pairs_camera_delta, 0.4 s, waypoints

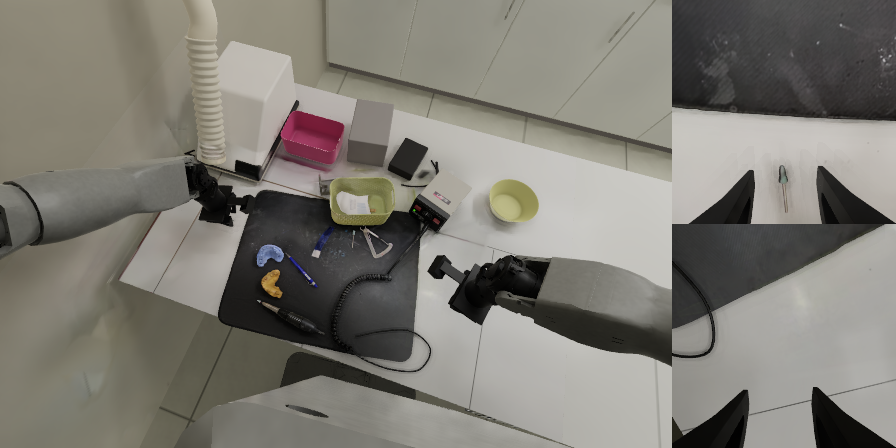R 272 168 735, -9 36 93, 58 -74 34, 40. L -296 -18 933, 16 42 89, -13 90 -41, 39. Base. Head 14 66. Camera 878, 1 -41 -91

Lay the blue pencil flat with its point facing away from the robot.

R: position x=+0 y=+0 z=+0 rotation rx=+0.1 ry=+0.0 rz=+0.0 grip=+1 | L: position x=+33 y=+6 z=-42 rotation rx=+0.7 ry=+1.2 rz=+7.5 grip=+1 | base forward=+0 left=+0 turn_left=+0.0
